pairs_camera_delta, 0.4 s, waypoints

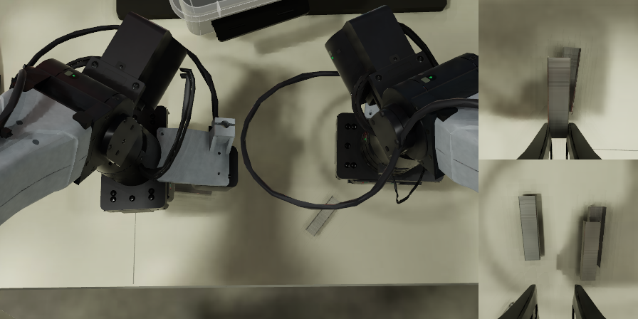R 149 1 702, 4 15 99, 100 3 -5, 26. L -87 19 702, 18 24 96, 2 97 -24, 13. Camera 713, 2 -30 -95

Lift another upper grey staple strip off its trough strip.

R: position x=+23 y=+2 z=-23 rotation rx=+0.4 ry=-2.5 rz=+2.2 grip=+14 | L: position x=+7 y=-13 z=-15 rotation rx=+0.1 ry=-5.1 rz=-17.5 grip=-6
